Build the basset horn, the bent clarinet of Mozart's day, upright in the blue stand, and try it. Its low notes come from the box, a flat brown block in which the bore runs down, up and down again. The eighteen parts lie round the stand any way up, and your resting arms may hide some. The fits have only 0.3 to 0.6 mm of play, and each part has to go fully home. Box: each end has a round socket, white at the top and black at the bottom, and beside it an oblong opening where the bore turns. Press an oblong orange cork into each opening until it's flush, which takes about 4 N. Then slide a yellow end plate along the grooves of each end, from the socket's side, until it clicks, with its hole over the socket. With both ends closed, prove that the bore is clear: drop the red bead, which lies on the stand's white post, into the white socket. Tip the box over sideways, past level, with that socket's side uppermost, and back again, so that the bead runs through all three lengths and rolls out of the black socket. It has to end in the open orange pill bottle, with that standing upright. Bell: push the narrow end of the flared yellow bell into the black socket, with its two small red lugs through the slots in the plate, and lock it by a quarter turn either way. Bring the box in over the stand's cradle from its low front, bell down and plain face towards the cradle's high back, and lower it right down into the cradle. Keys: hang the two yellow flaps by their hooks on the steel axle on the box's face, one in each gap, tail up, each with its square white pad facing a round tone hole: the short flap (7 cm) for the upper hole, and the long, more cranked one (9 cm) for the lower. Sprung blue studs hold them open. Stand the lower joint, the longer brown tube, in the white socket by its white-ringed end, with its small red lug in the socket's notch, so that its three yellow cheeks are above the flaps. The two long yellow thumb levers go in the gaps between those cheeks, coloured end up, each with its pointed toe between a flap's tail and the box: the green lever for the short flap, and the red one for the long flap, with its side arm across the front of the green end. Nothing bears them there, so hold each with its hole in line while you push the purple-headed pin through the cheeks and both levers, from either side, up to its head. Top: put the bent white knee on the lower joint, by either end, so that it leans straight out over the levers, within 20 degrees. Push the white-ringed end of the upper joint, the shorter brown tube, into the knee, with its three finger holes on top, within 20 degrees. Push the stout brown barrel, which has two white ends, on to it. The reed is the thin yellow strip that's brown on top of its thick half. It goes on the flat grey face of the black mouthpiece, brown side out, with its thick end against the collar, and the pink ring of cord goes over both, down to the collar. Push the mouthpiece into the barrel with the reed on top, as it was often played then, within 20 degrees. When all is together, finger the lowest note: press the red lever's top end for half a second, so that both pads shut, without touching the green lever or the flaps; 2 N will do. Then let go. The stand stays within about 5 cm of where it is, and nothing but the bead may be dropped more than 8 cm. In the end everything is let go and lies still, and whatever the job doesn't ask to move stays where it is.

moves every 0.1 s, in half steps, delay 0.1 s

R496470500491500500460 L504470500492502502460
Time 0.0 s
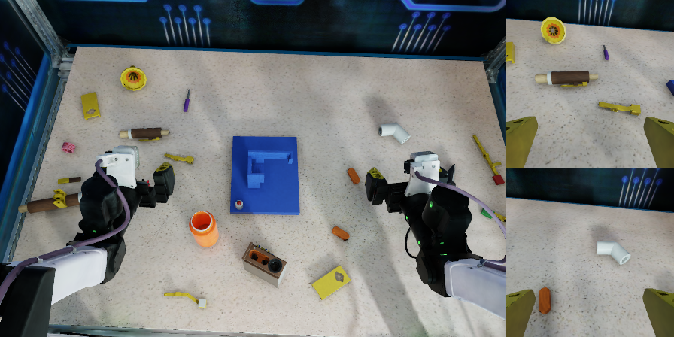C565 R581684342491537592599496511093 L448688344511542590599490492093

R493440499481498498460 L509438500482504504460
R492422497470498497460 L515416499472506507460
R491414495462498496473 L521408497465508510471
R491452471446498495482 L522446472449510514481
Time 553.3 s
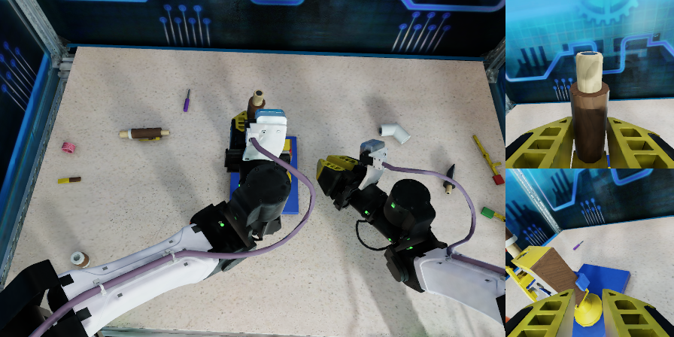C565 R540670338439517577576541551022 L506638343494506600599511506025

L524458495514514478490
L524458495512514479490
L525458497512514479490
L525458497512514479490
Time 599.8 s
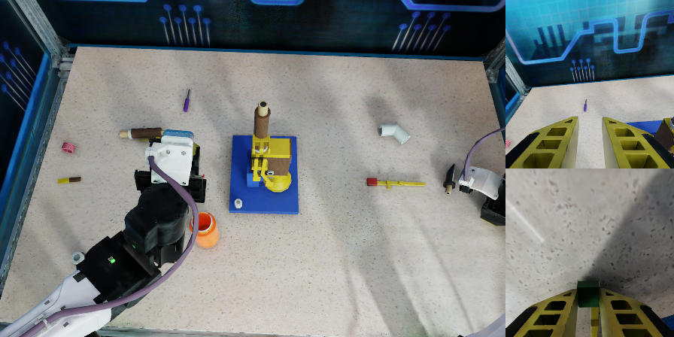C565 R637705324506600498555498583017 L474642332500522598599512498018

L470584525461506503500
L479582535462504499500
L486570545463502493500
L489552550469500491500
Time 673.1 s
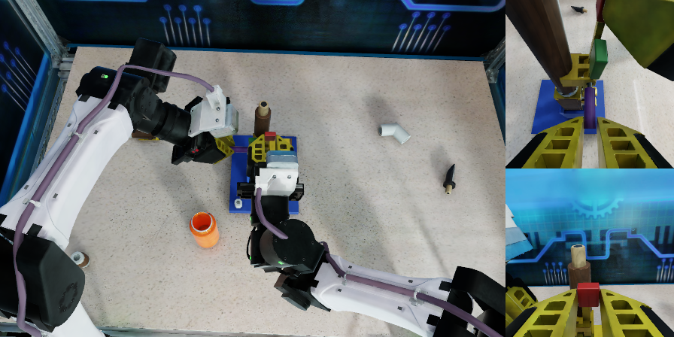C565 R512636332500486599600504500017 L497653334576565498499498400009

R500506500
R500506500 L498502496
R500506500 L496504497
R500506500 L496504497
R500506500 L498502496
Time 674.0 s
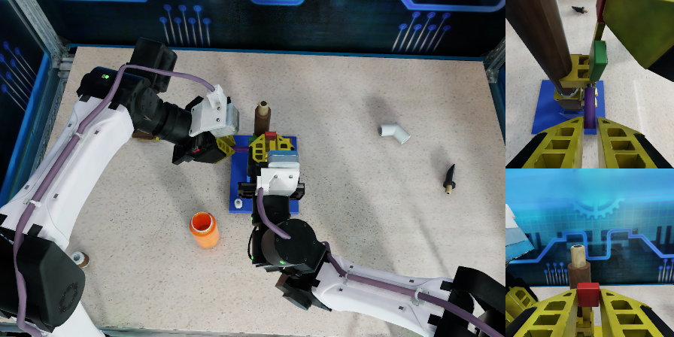C565 R513636332499486599600504501017 L497653334576565498499498400009

R500506500
R500506500
R500506500
R500506500
R500506500
R500506500
R500506500
R500506500
R500506500
R500506500 L504502500
R500504500 L509502500
R500504500 L512502501
R500504500 L515502499
L513502500
L513502500
L513502498
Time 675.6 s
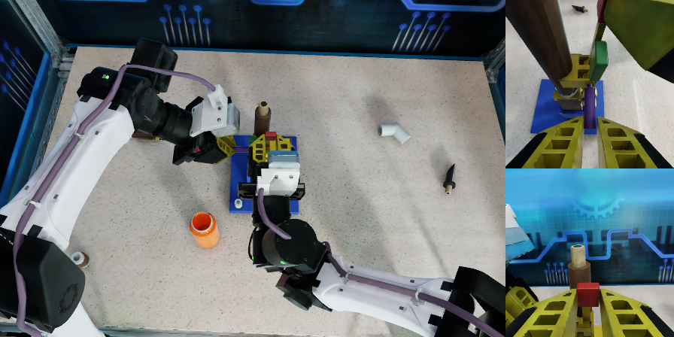C565 R513636332499486599600504502017 L497653334576565498500497400009

L513502500
L513502500
L513502500
L513502500
L513502500
L513502500
L513502500
L513502500
L513502500
L513502500
L507502501
L501504502501498497492
L498504501
L498504501
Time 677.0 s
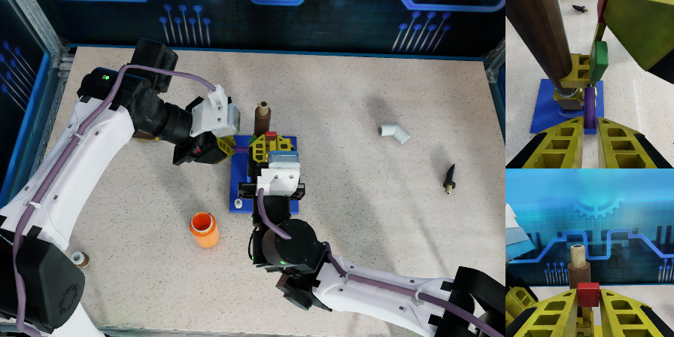C565 R513637332499486599600504502017 L497653333576565499501497400009

L499502503
hold
L499502503
L499502503
L499502503
L499502503
L499502503
L499502503
L499502503
L499502503
L499502503
L499502503
R498502501498500496490 L499502503
R496504502497500495490 L499502503
R496504502497500495490 L499502503
R496504502 L499502503
R496504502 L499502503
R496504502 L499502503
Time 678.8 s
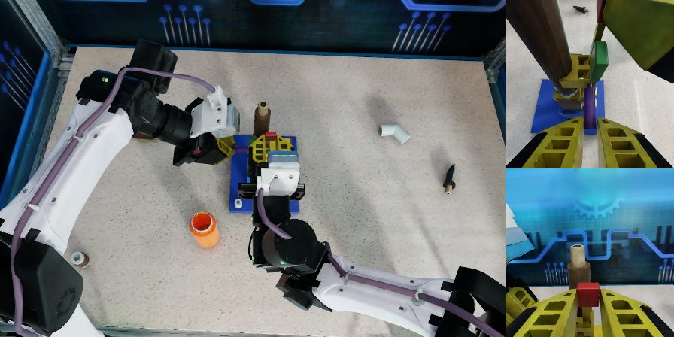C565 R513637332499486599600504502017 L497653333576565499501498400009

R496504502 L499502503
R496504502 L499502503
R496504502 L500502504
R498504501 L500502504
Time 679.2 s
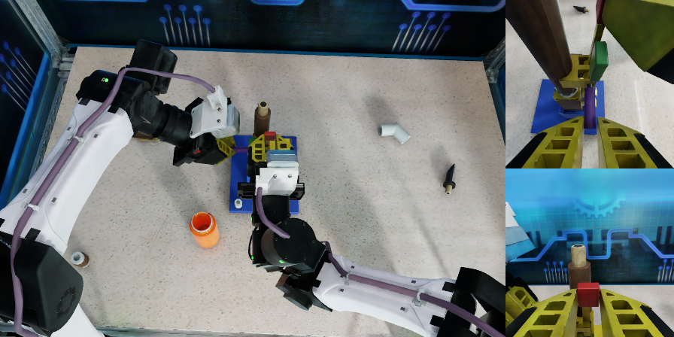C565 R512637332499486599600502502017 L497653333576565499501498400009

R498504501
R498504501 L499502503
L499502503
L499502503
L499502503
R498506501 L499502503
R499506503 L499502503
R499506503 L499502503
R498506501 L499502503
R498506501 L499502503
R498506501 L499502503
R498506501 L499502503
R498506501 L499502503
R498506501 L499502503
R498506501 L500502504
R498504501 L500502504
R498504501 L499502503
R498506501 L499502503
R498506501 L500502504
R498504501 L499502503
R498504501 L505502502
R498506501 L509502500500500500492
R498504501 L511502499
R498506501 L515502499
R498506501 L515502499
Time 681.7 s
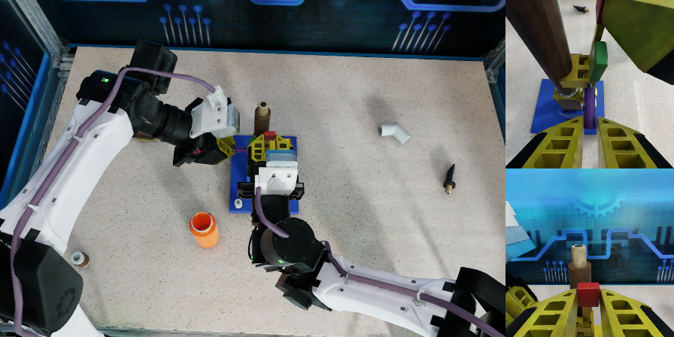C565 R512637332499487599600502501017 L497653333576565499502497400009

R498506501 L513504498
R498504501 L513504500
R498504501 L513504500
R498504501 L513504500
R498504501 L513504500
R498504501 L513504500
R498504501 L513504500
R498504501 L513504500
R498504501 L513504500
R498504501 L513504500
R498504501 L513504500
R498504501 L513502500
R498504501 L507504501
R498504501 L501504502500502496492
R498504501 L498504501501500493492
R498504501 L498504501499500494492
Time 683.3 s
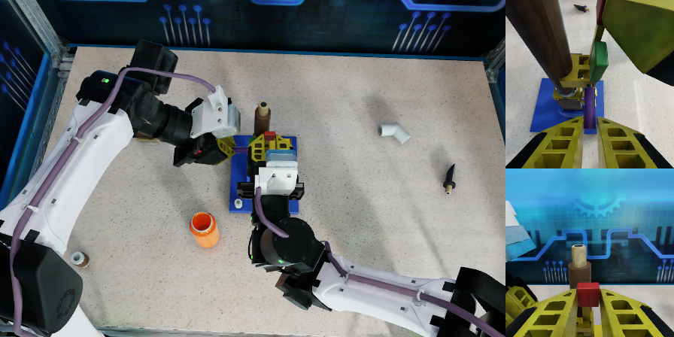C565 R512637332499487599600502501017 L497653333576566500502497400009

R498504501 L499504503499500494492
R498506501 L499504503
R498506501 L499504503
R498506501 L499504503
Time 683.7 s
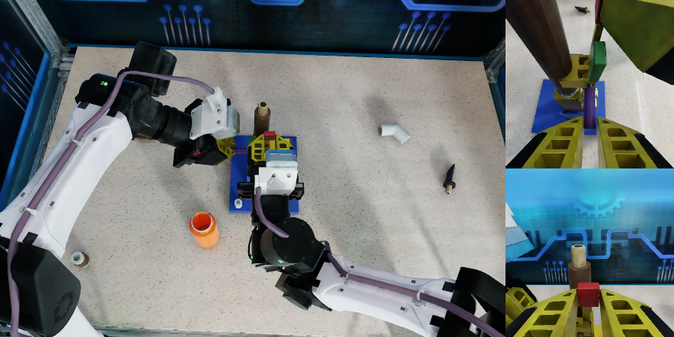C565 R512636332499487599600502501017 L497653333576565501502499400009

R500506500 L499502503
R500506500 L499504503
R500506500 L499504503
R500506500 L499502503
R500506500 L499504503
R498506501 L499504503
R498506501 L499502503
R500506500 L499502503
R500506500 L500502504
R500504500 L499504503
R498504501 L499504503
R498504501 L500502504
R498504501 L499504503
R500506500 L499502503
R500504500 L499502503
R500504500 L500504504
R500504500 L499504503
R498504501 L499502503
R498506501 L499502503
R498504501 L499502503
R500504500 L500504504
R500504500 L500502504
R498504501 L499502503
R498506501501500497490 L499504503
R498506501 L499502503
R498506501 L500502504
R498506501 L499502503
R498506501 L499502503
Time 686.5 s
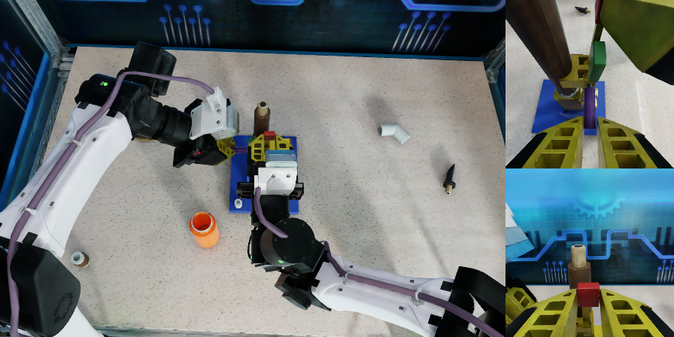C565 R512636332499486599600502501017 L497653333576565501502499400009

R498506501 L499502503
R498506501 L499504503
R498506501 L499504503
R498506501 L499504503
R498506501 L499504503
R498506501 L499502503
R498506501 L499502503
R498506501 L499502503
R498506501 L499502503
R498506501 L499504503
R498506501 L504502500499502498492
R498506501 L508502498500500500492
R500506500 L513502498
R498506501 L515502499
R498506501 L513502500
R498506501 L513504498
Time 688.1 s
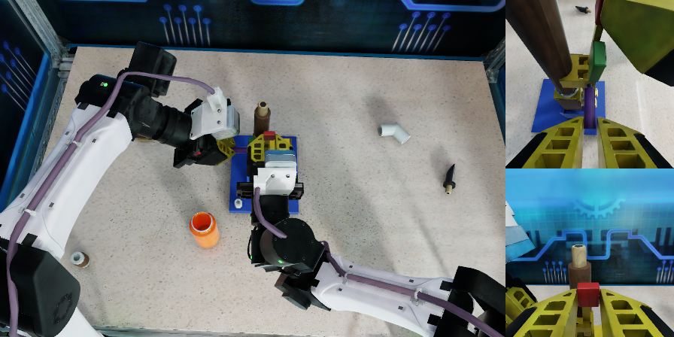C565 R512637332499486599600501501017 L497653333576565501503498400009

R500506500 L513504498
R500506500 L513504498
R498506501 L513504498
R498506501 L513504498
R498506501 L513504498
R498506501 L513504498
R500506500 L513504498
R498506501 L513504498
R498506501 L513504498
R498506501 L513504498
R498506501 L513504498
R498506501 L507504501
R498506501 L501504502500502496492
R500506500 L498504501501502493492
R498506501 L498504501501502493492
R498506501 L499504503499502494492
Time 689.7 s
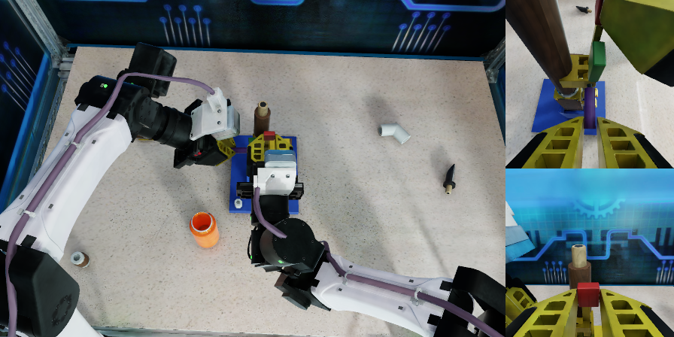C565 R512637332499486599600501501017 L497653333576565502503499400009

R500506500 L499504503
R498506501 L499504503
R498506501 L499504503
R498506501 L499504503
R498506501 L499504503
R500506500 L499504503
R498506501 L499504503
R498506501 L499504503
R500506500 L499502503
R500506500 L499504503
R498506501 L499502503
R500506500 L499504503
R500504500502498499490 L499504503
R500504500 L499504503
R500504500 L499502503
R500504500 L499502503
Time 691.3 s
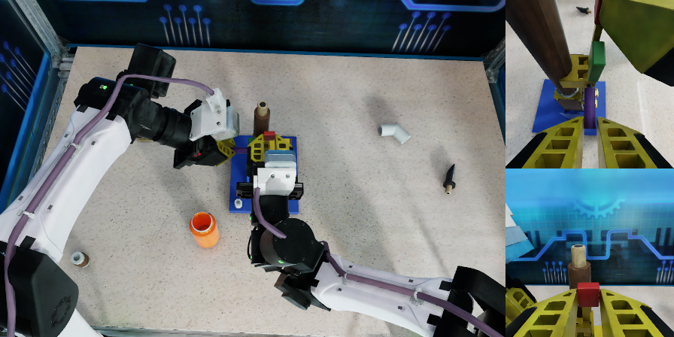C565 R512636332499486599600501501017 L497653333576565502503499400009

R500504500 L499504503
R500504500 L499504503
R500504500 L499504503
R500504500 L499502503
R500504500 L499502503
R500504500 L499504503
R500504500 L499502503
R500504500 L499504503
R500504500 L499504503
R500504500 L499504503
R500506500 L499502503
R498506501 L499504503
R498506501 L499502503
R498506501 L499502503
R498506501 L501502502
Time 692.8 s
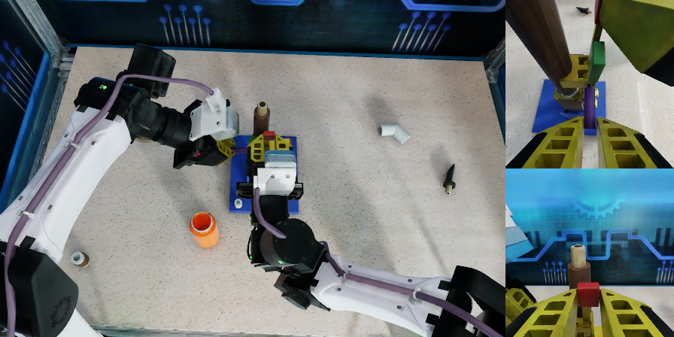C565 R512636332499485599600501501017 L497653333576564502503499400009

R500506500 L501502502
R501506502
R501506502
R501506502
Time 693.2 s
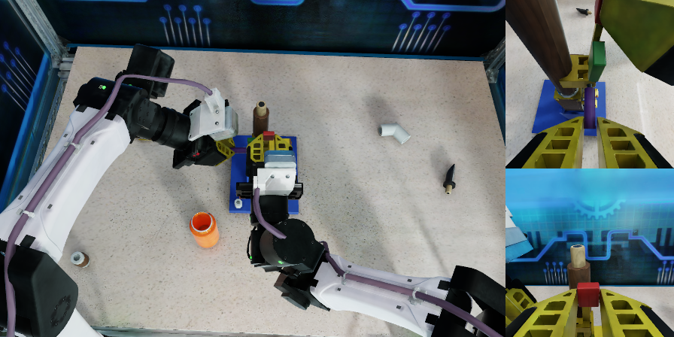C565 R512636332499485599600501501017 L497653333577564502503499400009

R501506502
R501506502
R501506502
R501506502
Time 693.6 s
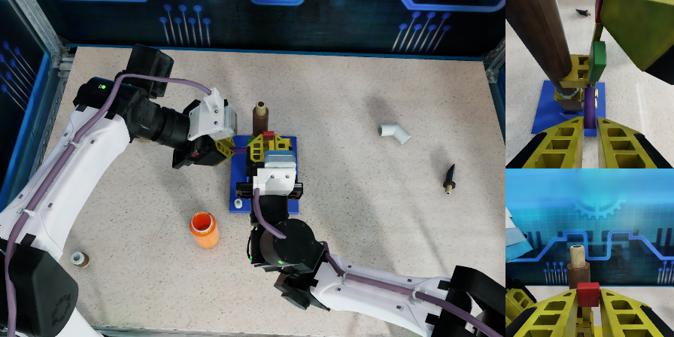C565 R512636332499485599600501501017 L497653333578563501503499400008

R501506502
R501506502
R501506502 L504502500
R501506502 L508502498
R501506502 L513502498
R501506502 L514502498
R501506502 L514502498
R501506502 L514502498
R501506502 L514502498
R501506502 L514502498
R501506502 L514502498
R501506502 L514502498
R501506502 L514502498
R501506502 L513502498
R501506502 L514502498
R501506502 L514502498
R501506502 L513502498
R501506502 L513502498
R501506502 L513502498
R501506502 L508504498
R501506502 L502504499499500498492
R501506502 L498504501500500496492
R501506502 L498504501
R503506501 L500504500
R504506500
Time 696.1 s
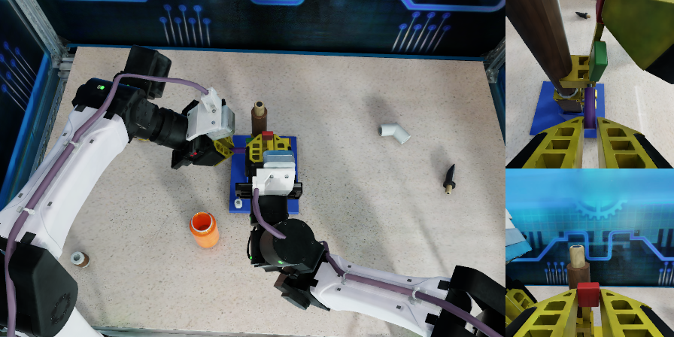C565 R511636332498485599600501502017 L496653333579561501503498400008

R505508502
R505508502
R505508502
R504508500
R505508502
R505508502
R504508500
R505508502
R505508502
R504508500 L501504502
R504508500
R505508502
R505508502
R505508502
R504508500
R504506500 L500504500
R505508502 L500504500
R505508502 L500504500
R504508500 L500504500
R504508500 L500504500
R505508502 L500504500
R504506500 L500504500
R504508500
R505508502
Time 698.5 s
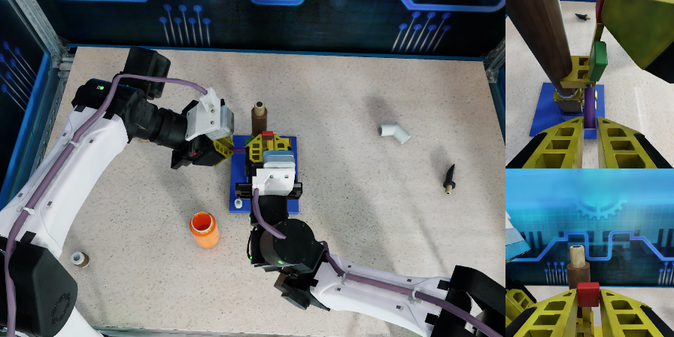C565 R511636332498485599600501502017 L496653333580560500502498400008

R505508502 L500504500
R504506500
R504506500 L500504500
R505508502
R505508502 L500504500
R504506500 L500504500
R501506502498500496490
R496504502499502494490 L500504500
R496504502499502494490 L500504500
R496504502 L500504500
R496504502 L500504500
R496504502
R498504501 L500504500
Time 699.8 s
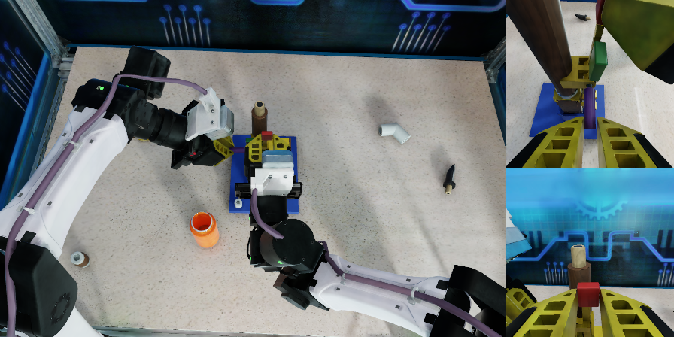C565 R511636332498485599600500502017 L496653333580560500502498400008

R498504501
R496504502
R496504502 L500504500
R496504502 L500504500
R496504502
R498504501 L500504500
R498504501 L500504500
R496504502 L500504500
R498506501 L500504500
R498508501 L500504500
R498508501 L500504500
R498508501 L500504500
R498506501 L500504500
R498506501 L500504500
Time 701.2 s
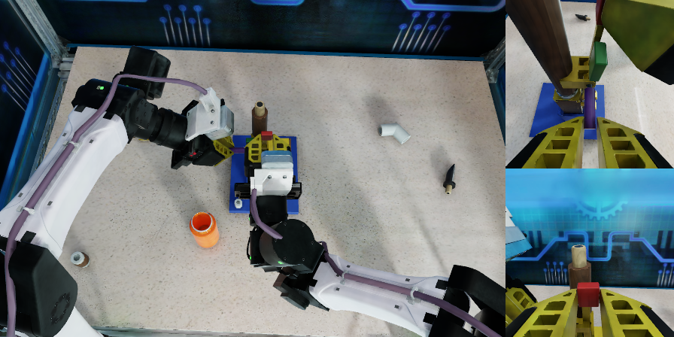C565 R511636332498485599600499502017 L496653333580560500502498400008

R498508501 L500504500
R498508501 L500504500
R498506501 L500504500
R498508501 L500504500
R498508501 L500504500
R498506501
R498508501 L500504500
R498508501 L500504500
R498506501 L500504500
R498506501 L504504500501500502492
R498508501 L510502497
R498508501 L513502498
R498508501 L515502499
R498506501 L515502499
R498508501 L515502499
R498506501 L515502499
R498508501 L515502499
R498508501 L515502499
R498506501 L515502499
R498508501 L513502500
R498508501 L513502500
R498508501 L513502500
R498506501 L513502500
R498506501 L513502500
R498508501 L513502500
R498508501 L513502500
R498508501 L508504498499502503492
R498508501 L502506499500502504492
R498508501 L500506500
R498508501 L501506502
R498506501 L503504501
R498508501 L503504501
R498506501 L503506501
R498508501 L503504501
R498506501 L501506502
R498508501 L503504501
R498508501 L503506501
R498508501 L503506501
R498508501 L503504501
R498506501 L503506501
R498506501 L503504501
R498506501 L501506502
R498508501 L503506501
R498508501 L503504501
R498508501 L503506501
R498506501 L503506501
R498506501 L501504502
R498506501499500498490 L501506502
R500504500502500499490 L503506501
R500504500 L503504501
R500504500 L501506502
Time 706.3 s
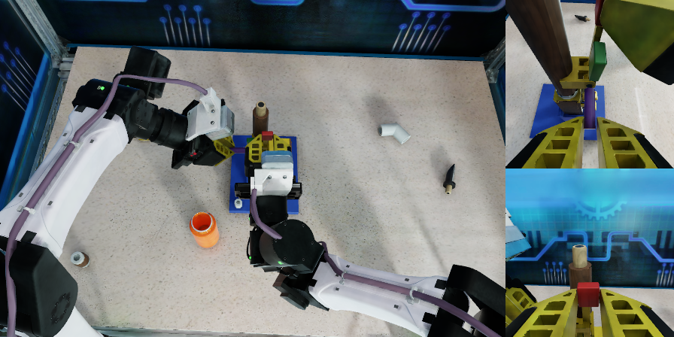C565 R511636332499484599600499501017 L497653333580560500502498400008

R500504500 L503506501
R500504500 L503506501
R500504500 L503506501
R500504500 L503506501
R500504500 L503504501
R500504500 L503506501
R500504500 L501506502
R500504500 L501506502
R500504500 L503506501
R500504500 L503506501
R500504500 L501506502
R500504500 L501506502
R500506500501500502490 L503504501
R500506500 L503504501
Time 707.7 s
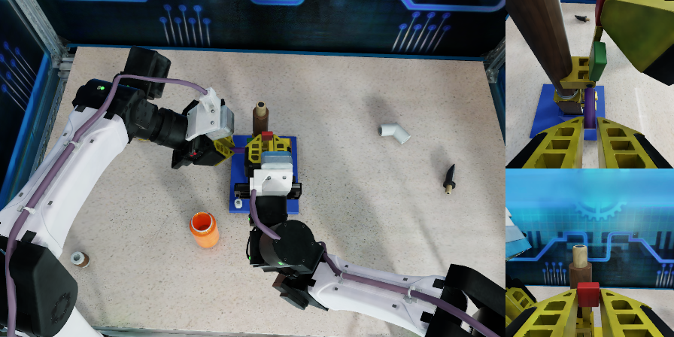C565 R511636332499484599600499501017 L497653333580560500502498400008

R500506500 L503506501
R500506500 L503506501
R500506500 L501506502
R500506500 L502506499
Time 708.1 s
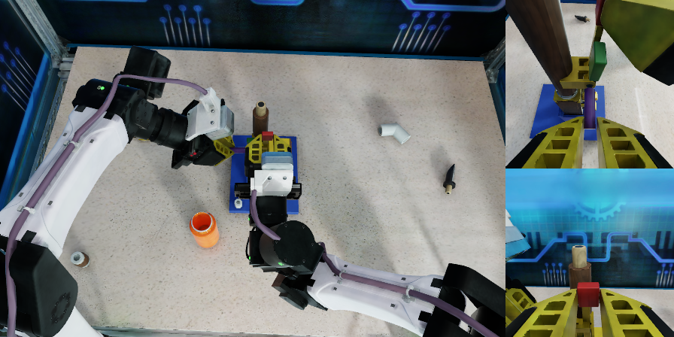C565 R511636332499484599600500501017 L497653333580560500502498400008

R500506500 L503506501
R500506500 L503506501
R498506501 L503506501
R498506501 L503506501
R500506500 L503506501
R500506500 L502506499
R498506501 L501506502
R498506501 L503506501
R500506500 L504504500
R500506500 L508502498501500502492
R498506501 L511502499
R498506501 L513502500
R498506501 L513504498
R498506501 L513504498
R500506500 L513504498
R498506501 L513504498
R498506501 L513504498
R498506501 L513504498
R498506501 L513504498
R498506501 L513504498
R498506501 L513504498
R498506501 L513504498
R498506501 L513504498
R498506501 L513504498
R498506501 L513502498
R498506501 L506506499498502505492
R498506501 L500508500500502509492
R498506501 L500506500500502509492
R498506501 L501506502500502509492
R498506501 L500506500500500509492
R498506501 L500506500502500508492
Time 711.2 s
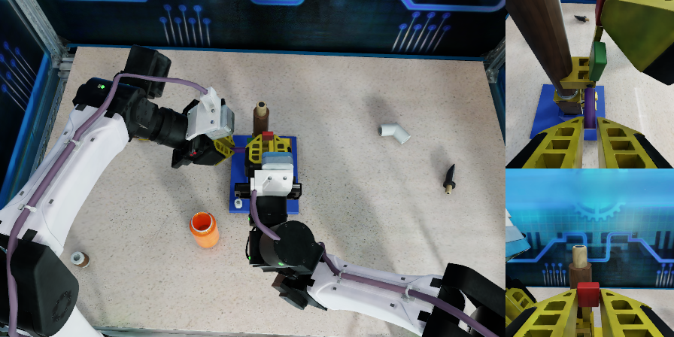C565 R512636332499483599600500501017 L497653333580560500501498400008

R498506501 L500506500502500508492
R498506501 L500506500502500508492
R498506501 L500506500502500508492
R498506501 L500506500502500508492
R498506501 L500506500502500508492
R498506501 L500506500502500508492
R498506501 L502506499502500508492
R498506501 L500506500502500508492
R498506501 L500506500502500508492
R498506501 L500506500502500508492
R500504500 L500506500502500508492
R500504500500500500490 L500506500502500508492
R500504500 L500506500502500508492
R500504500 L500506500502500508492
L500506500502500508492
L502506499502500508492
R500504500 L500506500500500509492
L500506500502500508492
R500504500 L500506500502500508492
R500504500 L500506500502500508492
L500506500502500508492
R501504502 L502506499500500509492
R500504500 L500506500500500509492
L500506500502500508492
R500504500 L500506500502500508492
R500506500 L502506499500500509492
R500506500 L500506500500500509492
R501506502 L500506500500500509492
R500506500 L502506499499500507492
R500506500 L500506500500500509492
R500506500 L500506500500500509492
R500506500 L500506500500500509492
R500506500 L502506499499500507492
R500506500 L502506499499500507492
R500506500 L500506500500500509492
R500506500 L500506500500500509492
R500506500 L500506500500500509492
R500506500 L502506499500500509492
R500506500 L500506500499500507492
R500506500 L502506499499500507492
R500504500500500500514 L503502501500500504492
R500502500500500500508 L501498502500500500492
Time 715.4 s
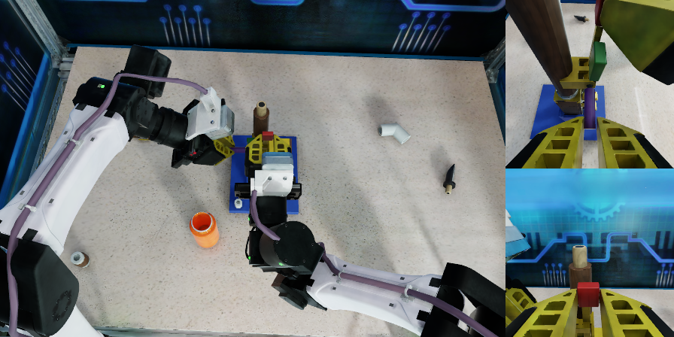C565 R512637332499483599600500501018 L497653333580560500501498400008

R497502490500500500506
R499494476
R501496466
R504498462
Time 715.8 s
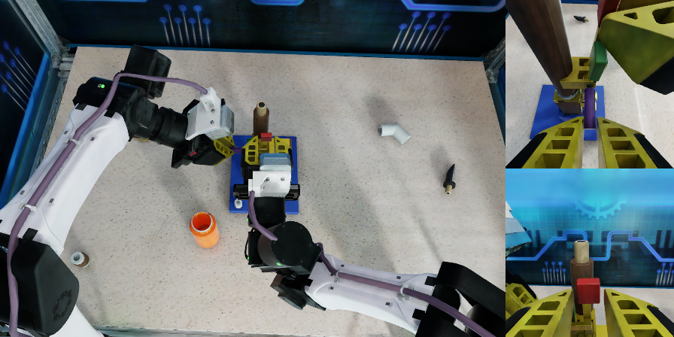C565 R511638332499484599600498501025 L497653333580559499501498400008

R506492462
R509462467509500514500
R511444468512500521500
R513438467513500523500
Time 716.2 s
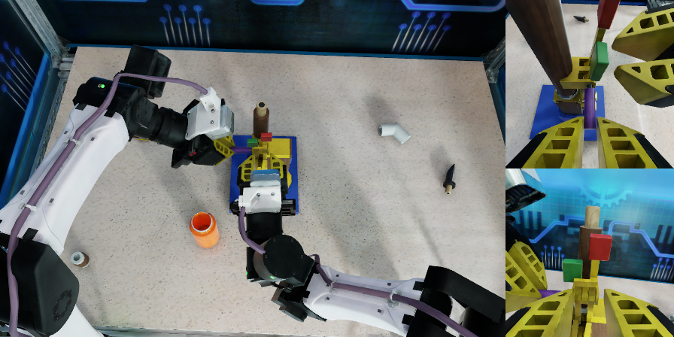C565 R510647328497490599599488501025 L497653333580559499501498400008

R515436466513500527500
R515430466514500529500
R516426474515500531500
R519422480516500534500
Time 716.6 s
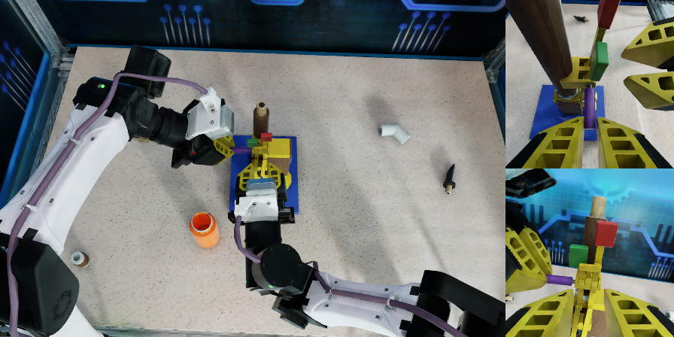C565 R509649325497491600599484502025 L497653333580559499501498400008

R518420482516500534500
R519420484516500534500
R516420483516500534500
R516420483516500534500
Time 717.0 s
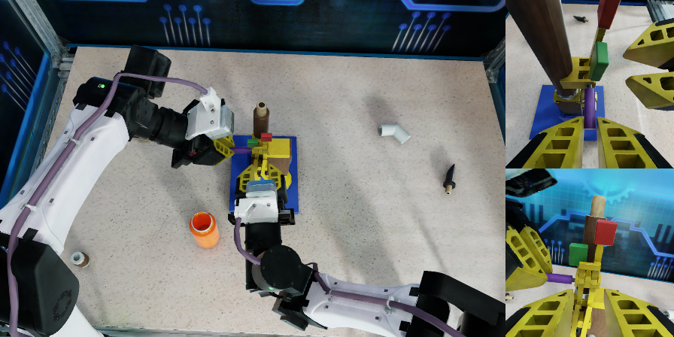C565 R509649325497491600599484501025 L497653333580559499501498400008

R517424485516498532500
R516430488514500529500
R514444493512500525500
R509468496508500516500
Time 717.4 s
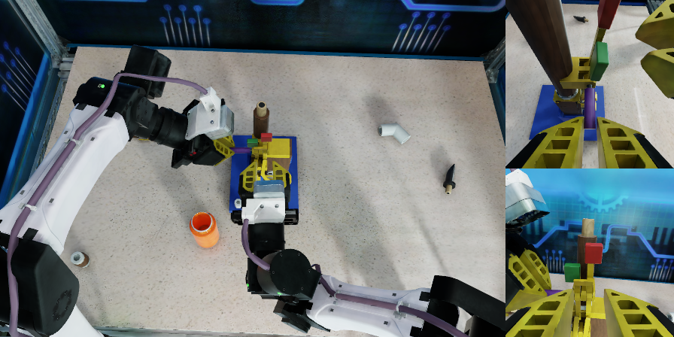C565 R511642323499487599600493501025 L497653333580559499501498400008

R502486499504500509500
R497494499
R496498500
R496500502
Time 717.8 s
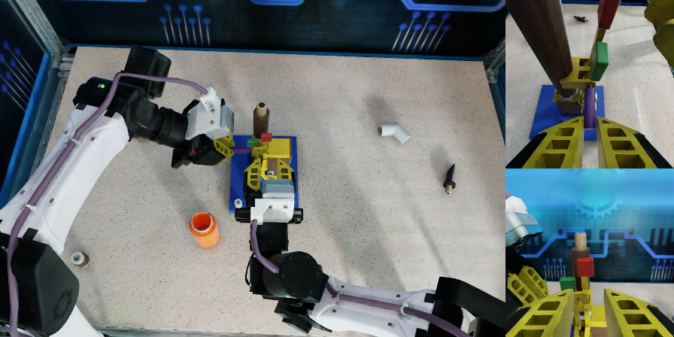C565 R512639323500484599600499500025 L497653333581559499501498400008

R496502502
R496502502
R496502502
R496502502
R496502502
R496502502
R496504502
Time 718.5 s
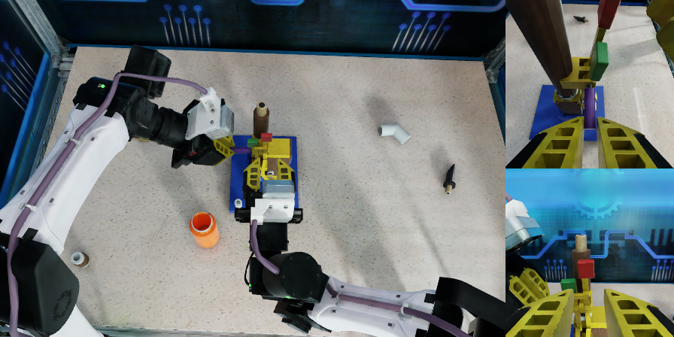C565 R512638323500483599600500500025 L497653333581559499501498400008

R498506501
R498506501
R498506501
R498506501 L504498500492502502492
R498506501 L510498497484502499492
R498506501 L513496496477502498492
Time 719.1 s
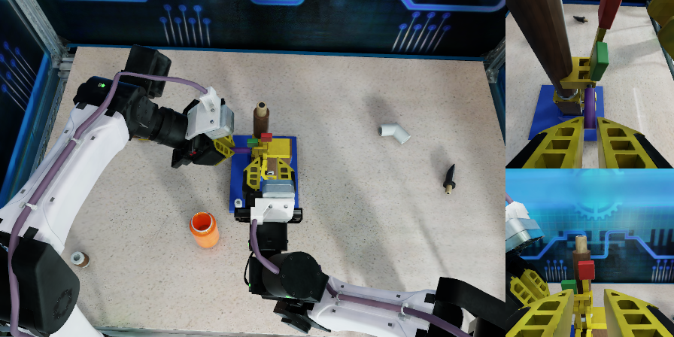C565 R512638323500483599600500500025 L497653333581559498500496400008

R498506501 L517496494474504497492
R498506501 L517496494483504497492
R498506501 L517496494492502497492
R498506501 L518496496513502498492
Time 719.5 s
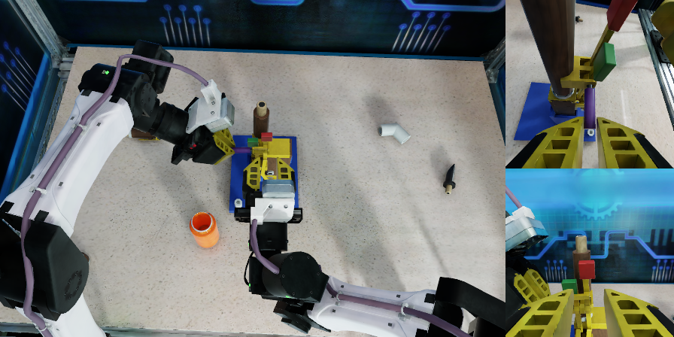C565 R512638323500483599600500500025 L497653333581558491500485401008

R498506501 L518496496526502499492
R498504501 L516496497535502499492
L518494500542502500492
L515496504529502501492
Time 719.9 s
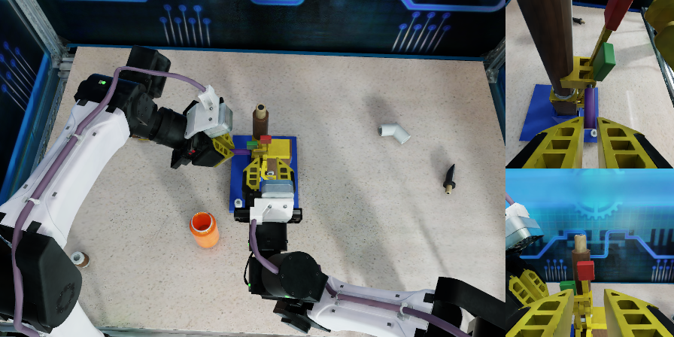C565 R512639323500483599600499500025 L497653333582558496501493400008

L512496506517502503492
L510498506503500505492
L507500505496500506492
L507500505496500506492
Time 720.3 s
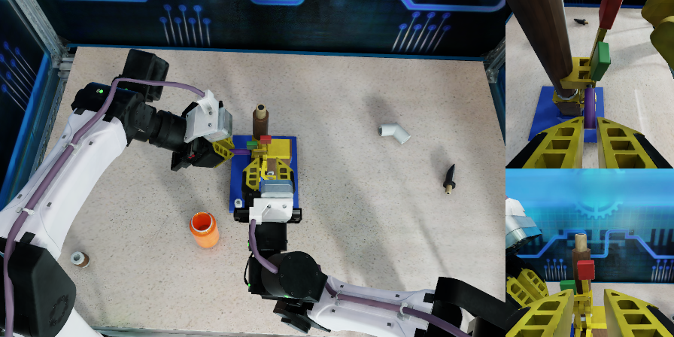C565 R512639323500484599600499500025 L497653333582558500501498400008

L506500504
L506500504
L506500504
L506500504
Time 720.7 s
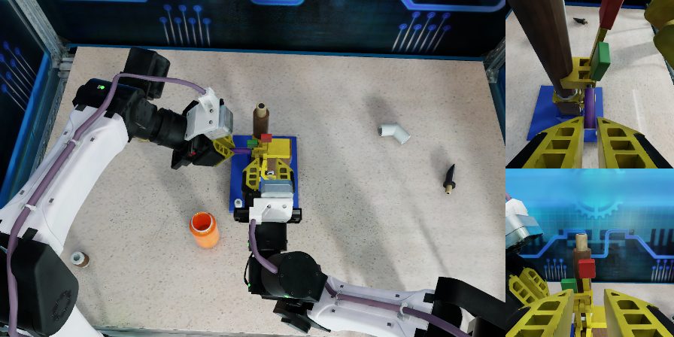C565 R512639323500484599600499500025 L497653333581558499501496400008

L506500504
L506500504
L506500504
L506500504
L506500504
L506500504
L506500504
L506500504
L504498503501500502492
L501496502
L503494501
L504492500
L507490501500502500492
L511490499
L513490500
L515490499
L515490499
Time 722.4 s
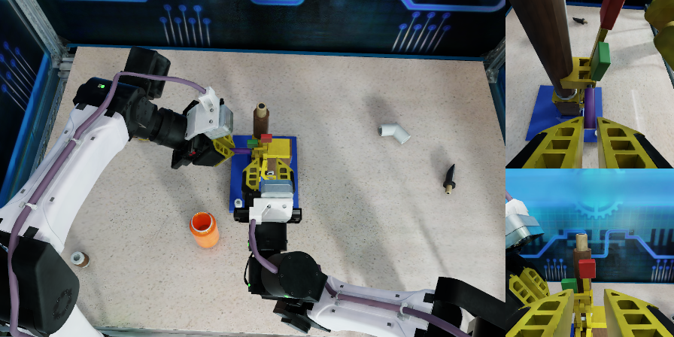C565 R512639323500484599600499500025 L497653333581558498501495400008

L518492500
L517492498
L515494499
L512496501
L510498502501500502492
L509498500
L510498502
L509498500
L509498500
L509498500
L509498500
L509498500
L509498500
L509498500
L509498500
L509498500
L509498500
L509498500
L504498500500500504492
L502500499499500507492
L504498500500500509492
L504496500501500511492
L506496499503500512492
L509494500503502512492
L512494501504502513492
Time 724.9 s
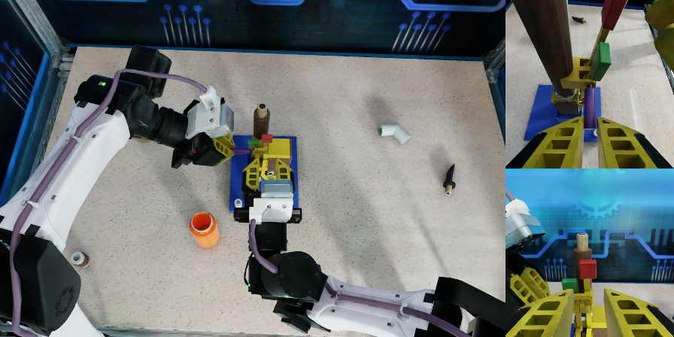C565 R512639323500484599600499500025 L497653333581559497501494400008

L513492500506502513492
L513494500507502510492
L516492501507502510492
L516494501506502508492
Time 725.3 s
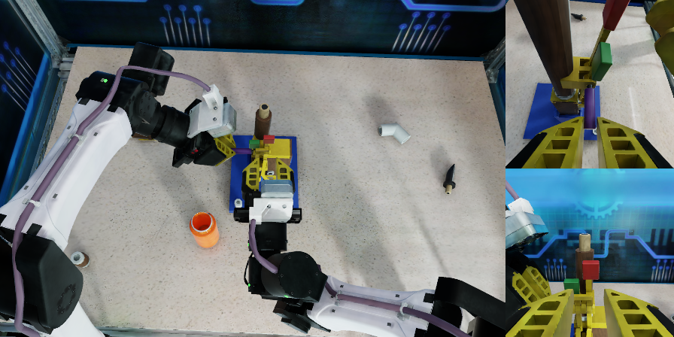C565 R512639323500484599600499500025 L497653333579561496501493400008

L514494502507502505492
L510496502506500504492
L506496504506498504492
L505498502
L504500503
L504500503
L504500503
L504500503
L504500503
L504500503
L504500503
L504500503
L504500503
L504500503
L504500503
L504500503
L504500503
L504500503
L507500501502500504492
L510500497499502503492
L514498498
L517498498
L517496498
L517496498
L517496498
L517496498
L515498499
L512498501
L510500502
L508500503
L508500503
L508500503
L508500503
L508500503
L511500504
L508500503
L508500503
L508500503
L508500503
L508500503
L508500503
L509500505
L509500505
L505500502501500502514
L502500499500500500509
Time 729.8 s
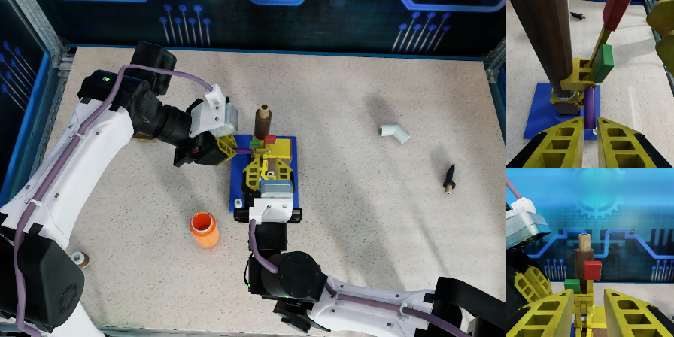C565 R512639323500484599600499500025 L498653333579561496500493400009

L502500499500500500506
L496488500
L493484503508498498500
L489488505508498498500
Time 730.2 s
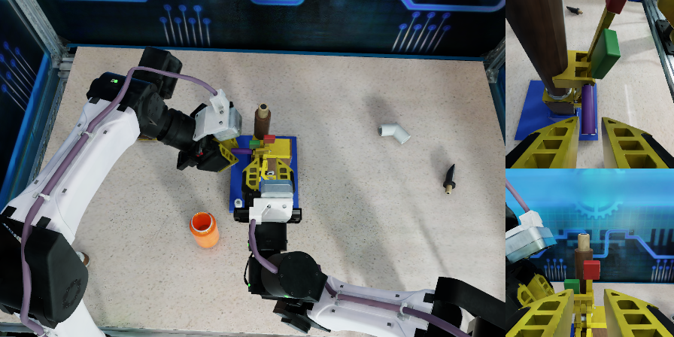C565 R512639323500484599600499500025 L498656332578562493500489401017

L489494505508498498500
L488492508510498497500
L490494507510498497500
L490492507512498497500
